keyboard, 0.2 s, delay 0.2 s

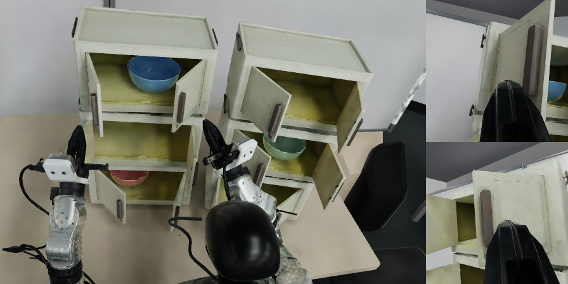R 58 473 604, -55 -55 63, 72 7 69, 0. L -197 493 561, -6 -60 80, 99 -14 -3, 0. Camera 929, 10 65 75, 99 -15 0

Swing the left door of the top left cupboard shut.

L> d23 r1 w20 k2 l1
